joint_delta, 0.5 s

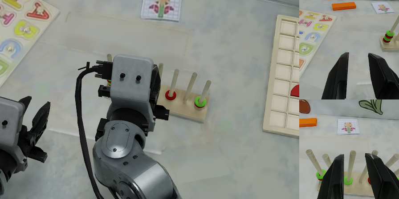R joints -52 13 26 10 28 41 -50, 380 51 107, 91 5 -42, 6 -100 2, 25. L joints -2 17 14 -43 -19 55 -4, 294 194 86, 91 -7 -41, -7 -100 0, 25. Camera 117 -24 711, 34 9 -94, 24 -97 0

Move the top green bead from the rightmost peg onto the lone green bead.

R627380561331544512529499 L500500500500500500500499
